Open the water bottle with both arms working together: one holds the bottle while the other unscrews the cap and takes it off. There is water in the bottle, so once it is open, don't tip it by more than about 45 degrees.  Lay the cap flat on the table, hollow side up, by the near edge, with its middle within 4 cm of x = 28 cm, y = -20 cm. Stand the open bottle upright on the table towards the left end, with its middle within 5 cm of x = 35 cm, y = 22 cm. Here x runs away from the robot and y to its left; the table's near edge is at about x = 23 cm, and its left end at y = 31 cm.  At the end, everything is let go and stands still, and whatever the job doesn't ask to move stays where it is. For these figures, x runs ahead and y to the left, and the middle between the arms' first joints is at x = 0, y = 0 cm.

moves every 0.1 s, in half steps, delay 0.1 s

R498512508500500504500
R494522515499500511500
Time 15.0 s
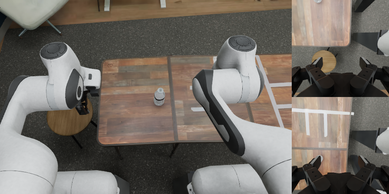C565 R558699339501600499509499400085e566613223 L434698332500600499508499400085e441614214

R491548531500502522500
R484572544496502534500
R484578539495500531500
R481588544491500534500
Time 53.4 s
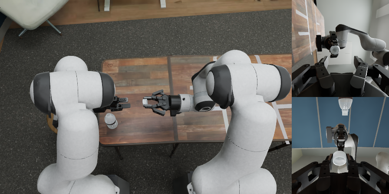C565 R493737350401489494506502400029e564630318 L469733347599492506492400499060e444633312

R572518479499500459490 L463488506
R576528476498500456490 L470490505
R563530479497502462490 L481494506
R565536475498502461490 L488496505
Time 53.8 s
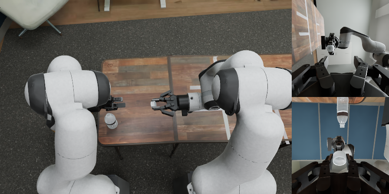C565 R503741348401509494506502400029e565623310 L464731347599491506492400499060e442632312

R566546469498502456490 L493498505
R553542471497502462490 L495498504
R557546469498502461490 L497498505
R561550466498500456490 L497498505
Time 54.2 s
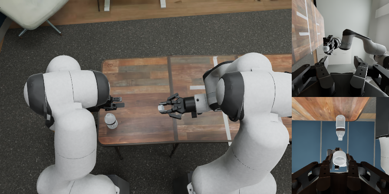C565 R512747346404527495505502400029e565619304 L464731347599491506491400499060e441632312

R552544470497500462490 L497500505
R554546470498500461490 L495500504
R560550468498500456490 L496502503
R551542472497502462490
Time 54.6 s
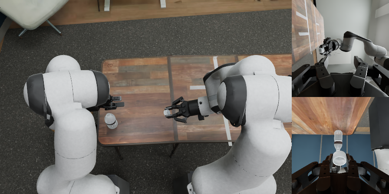C565 R520755342411545495506502400029e565616300 L463730348599491506491400499060e441632312

R554544470499502459490
R560548468498502456490 L503504499
R553540471499502463490 L503504499
R557544469498502461490 L503504499
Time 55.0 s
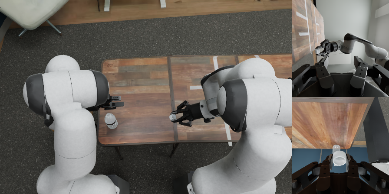C565 R528763339422562496506502400029e564615298 L463730348599491506491400499060e441632312

R562548467500502457490 L503504499
R555542472499502463490 L501504498
R553546471500502462490 L500504500
R554554474500502457490 L500504500
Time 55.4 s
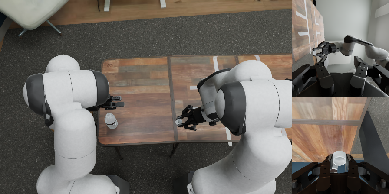C565 R536770335434575496507502400029e562614296 L463730347599491506491400499060e441632312

R545546478502504462490 L500504500
R538560479501502460490
R534574477502502458490
R529572479501500464490
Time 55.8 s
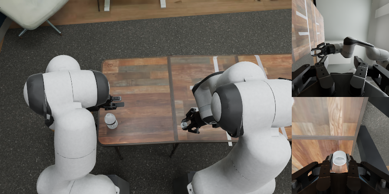C565 R543775334450587500505503400029e559615298 L463731347599491506491400500060e441632312

R523582478497498471490
R519582485495498479490
R518582496498500483490
R516578504497500485490
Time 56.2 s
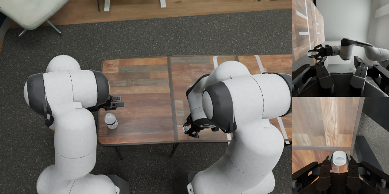C565 R545783330460592500506502400029e555619303 L463731347599491506491400500060e441633312

R512572504498500487490
R507556504497500489490
R503548504497500492490
R503542504499500493490
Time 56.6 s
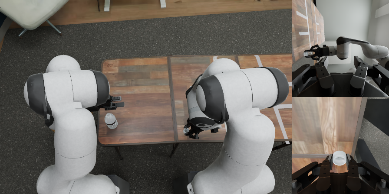C565 R547789330463593499507501400029e553623309 L463731347599491506491400500060e441633312

R503542504
R503542504
R504544502498500495490
R504544502497502494490
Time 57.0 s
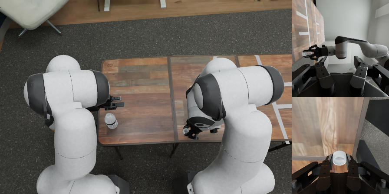C565 R547792330464593500507502400029e553625312 L463731347599491506491400500060e441633312

R502538501496502495490
R502532501
R501528503
R501524503
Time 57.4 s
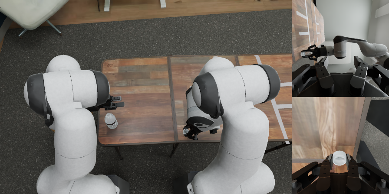C565 R547794330464593499507501400029e552627314 L463731347599491506491400500060e441633312

R501522503
R502520501
R500518500
R501512498
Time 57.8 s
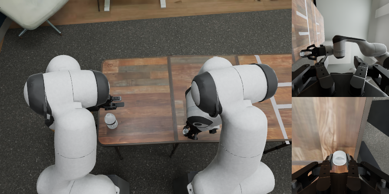C565 R547796331465594498506500400029e552629316 L463731347599491506491400500060e441633312

R502504501
hold
R501494503
R501492503
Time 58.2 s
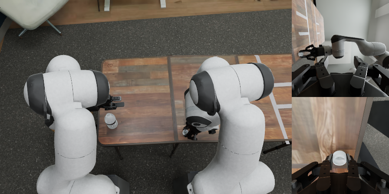C565 R547797331466594498506500400029e551631317 L463731347599491506491400499060e441633312

R500492500
R500492500
R500492500
R500492500
R500492500
R500492500
R500492500
R500492500
R501494498
R502496496
R501498494
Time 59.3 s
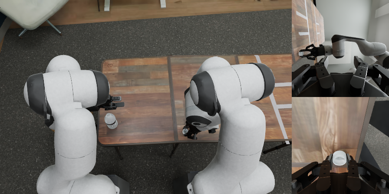C565 R547797331466594499506501400029e551630317 L463731347599491506491400499060e441633312

R501498494
R502500496
hold
R500504500
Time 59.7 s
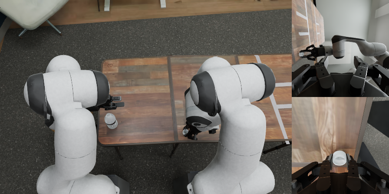C565 R547796331466594498506500400029e551630316 L463731348599491506491400499060e441633312

R500510500
R500514500
R500518500
R500522500
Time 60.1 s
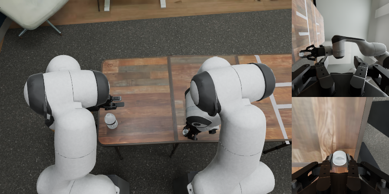C565 R547796331466594499506501400029e551630316 L463731348599491506491400499060e441633312

R500526500
R500532500
R500536500
R500540500
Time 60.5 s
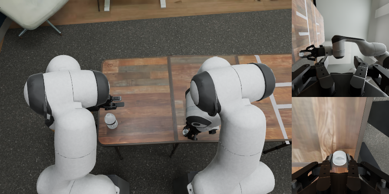C565 R547797330466594499506502400029e551630317 L463731348599491506491400499060e441633312

R499544502
R500546504
R500548509
R500548509
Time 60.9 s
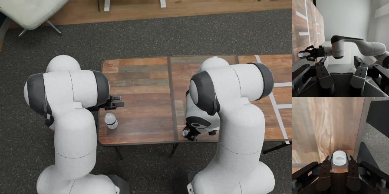C565 R547798329466594499506501400029e551631318 L463731348599491506491400499060e441633312

R501548512
R502544510
R502540510
R500500500
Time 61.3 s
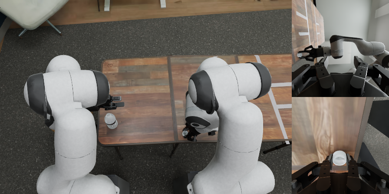C565 R547800329466594499506501400029e551633319 L463731348599491506491400499060e441633312

hold
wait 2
R500500500500500500531
R500500500500500500531
R500500500500500500531
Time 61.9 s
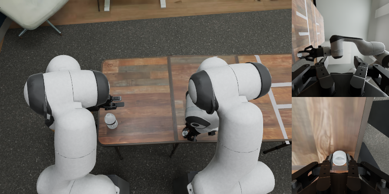C565 R547800329466594499506501400036e551633319 L463731348599491506491400499060e441633312

R500500500500500500524
R498500499500500500511
hold
hold
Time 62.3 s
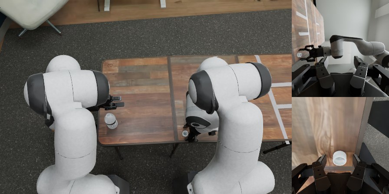C565 R547800330466594499506501400060e551633319 L463731348599491506491400499060e441633312

hold
hold
hold
hold
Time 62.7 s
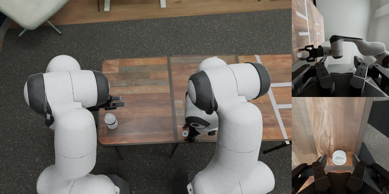C565 R547800329466594499506501400060e550632318 L463731348599491506491400499060e441633312

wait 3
R500490500
R500480500
R502450501
R506426501
R512404502
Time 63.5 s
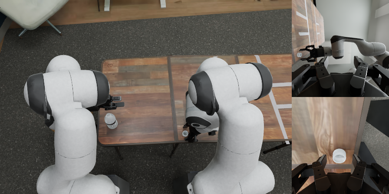C565 R547796329465594498505500400060e551629315 L463731348599491506491400499060e441633312

R520392501
R522406500
R522424498
R520454497
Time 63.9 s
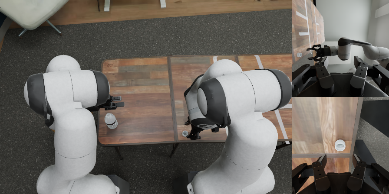C565 R548783330465593499505501400060e554619304 L463731347599491506491400499060e441633312

R517480498
R514496498
R513504500
R514506503
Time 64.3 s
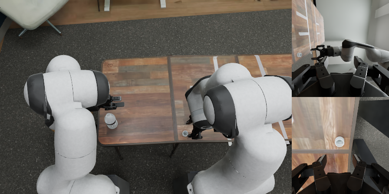C565 R548779329464593500505502400060e556615298 L463731347599491506491400499060e441633312

R513506505
R513506505
R509506505
R504506505
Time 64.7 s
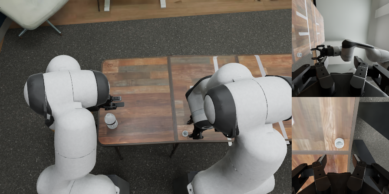C565 R550779329465594500505501400060e556615298 L463731347599491506491400499060e441633312

R499506502
R496506503
R496506503
R496506503
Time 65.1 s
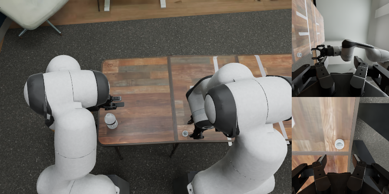C565 R550779329466594499506501400060e556615298 L463731347599491506491400499060e441633312

R498506504
R501506503
R501504503
R501504503
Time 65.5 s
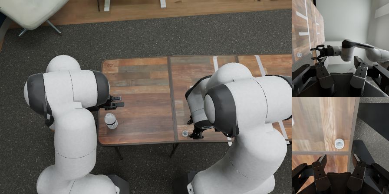C565 R550780329466594499506501400060e556616299 L463731347599491506491400499060e441633312

hold
hold
hold
hold
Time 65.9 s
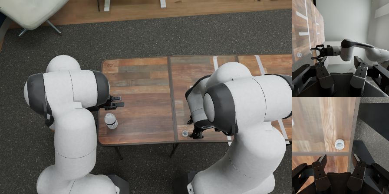C565 R550780330466594499506501400060e556616299 L463731347599491506491400499060e441633312

hold
hold
hold
hold
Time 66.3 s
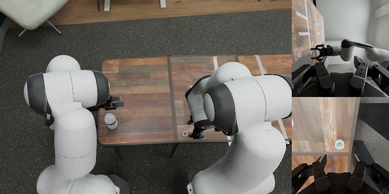C565 R550780330466594499506501400060e556616299 L463731347599491506491400499060e441633312

hold
hold
hold
hold
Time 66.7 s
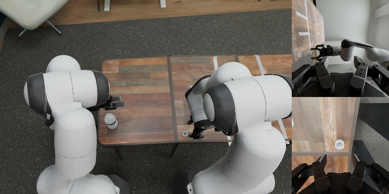C565 R550780330466594499506501400060e556616299 L463731347599491506491400499060e441633312

hold
hold
hold
hold
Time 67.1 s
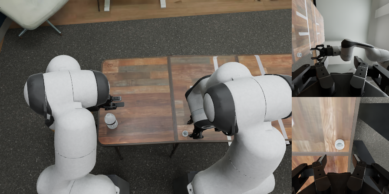C565 R550780330466594499506501400060e556616299 L463731347599491506491400499060e441633312

done
